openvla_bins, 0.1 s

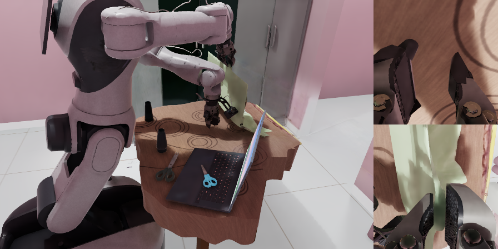R 200 -287 1350, 25 66 70, 92 -40 5, 8. L 116 0 1374, 1 86 51, -62 41 -67, 22. Camera 754, 0 -86 -51

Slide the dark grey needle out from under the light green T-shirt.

128 128 128 128 128 128 0 133 127 130 132 140 130 0
